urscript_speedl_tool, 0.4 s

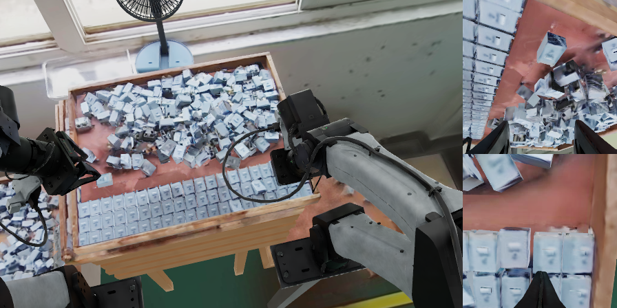R 126 701 334, -9 95 29, 97 2 24, 0. L -264 632 304, 38 88 28, -60 0 80, 47. Camera 737, 1 88 47, 100 -1 0

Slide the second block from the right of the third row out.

speedl(in_tool([-0.001, -0.001, 0.000, 0.00, 0.00, 0.01]), a=5) # right
rq_move(255) # right
speedl(in_tool([0.000, 0.000, 0.000, 0.00, 0.00, 0.00]), a=5) # left
rq_move(129) # left
